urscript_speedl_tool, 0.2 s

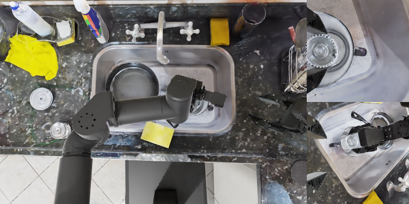R 310 736 78, -54 76 36, 54 -1 84, 67. L 121 922 121, 19 98 -7, -34 0 -94, 68. Camera 1017, -6 99 13, 100 6 0

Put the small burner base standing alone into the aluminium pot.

speedl(in_tool([0.000, 0.000, 0.000, 0.00, 0.00, 0.00]), a=5) # right
rq_move(95) # right
speedl(in_tool([-0.013, -0.002, 0.060, 0.02, 0.00, 0.00]), a=5) # left
rq_move(189) # left
